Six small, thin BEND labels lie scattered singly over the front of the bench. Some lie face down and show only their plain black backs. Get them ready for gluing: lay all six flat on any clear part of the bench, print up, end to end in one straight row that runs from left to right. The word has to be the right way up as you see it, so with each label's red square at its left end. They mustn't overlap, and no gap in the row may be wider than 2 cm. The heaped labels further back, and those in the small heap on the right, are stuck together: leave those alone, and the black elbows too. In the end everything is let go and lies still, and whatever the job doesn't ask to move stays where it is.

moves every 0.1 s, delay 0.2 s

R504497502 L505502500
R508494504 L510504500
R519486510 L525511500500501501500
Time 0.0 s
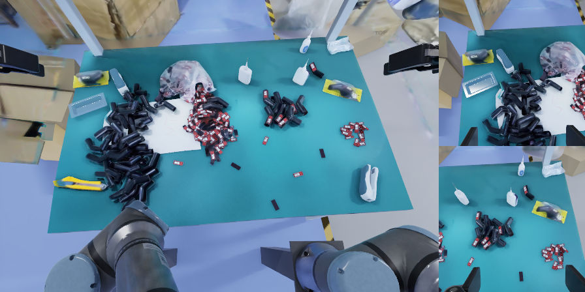C567 R586584325499588548600499503087 L406584323499588548600500502088

R528479515 L538517500499502501500
R529477516 L559526500498506503500
R529477515 L575534500496509505500
R521483511 L590540500495514507500
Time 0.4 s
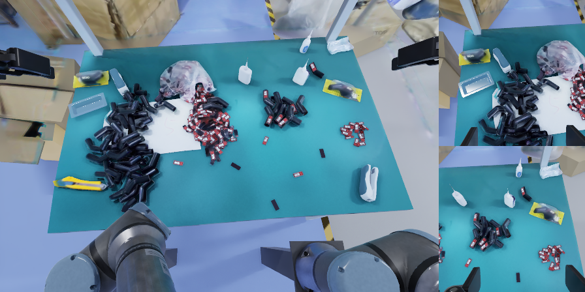C567 R591581327499588548600499503087 L413587323499588548600501500088

R514489508 L601545499493518509500
R508494505 L607548499492520510500
R504497503 L610550498492522510500
R502498502 L612551498492523510500
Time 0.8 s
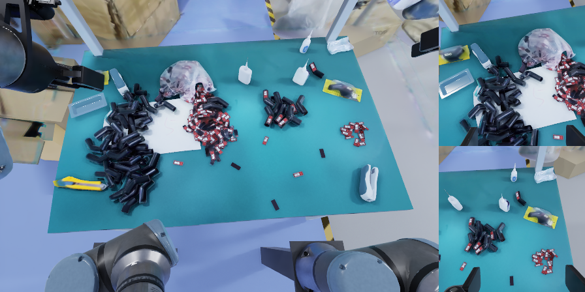C567 R596577330499588548600499503087 L435596323499590543599507488088

L613552498492524510500
L614553498492524510500
L614553498491524509500
L614554498491525509500
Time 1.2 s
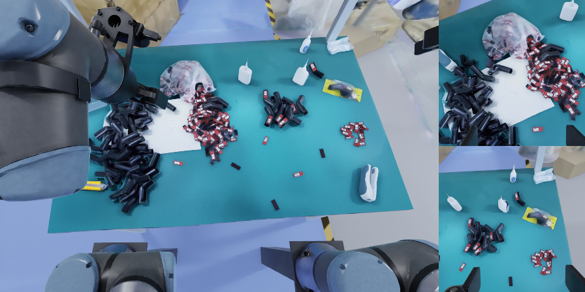C567 R596577330499588548600499503087 L458607323499593538595512471088

L613552498492525508500
L613553498492525508500
L613553498492525507500
L613554498492525507500
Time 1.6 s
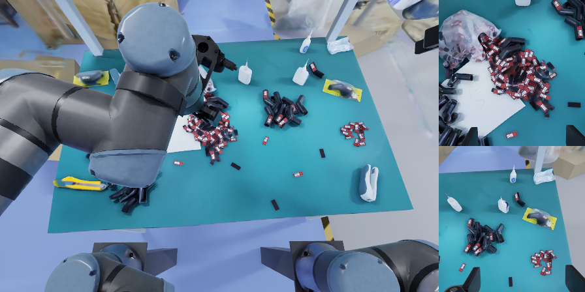C567 R596576330499588548600499503087 L489622322500596529584516448088

L613555499492525506500
L612556499491526506500
L612557499491526506500
L612558499491526505500
